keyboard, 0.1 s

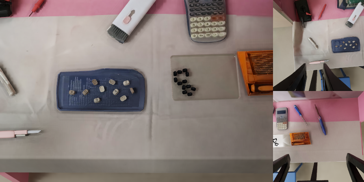R 360 532 281, 0 87 48, 100 2 -2, 98. L -253 597 260, 3 89 45, 100 1 -9, 30. Camera 835, -3 94 34, 100 3 0

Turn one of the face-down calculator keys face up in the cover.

L> d18 f19 s3 x1
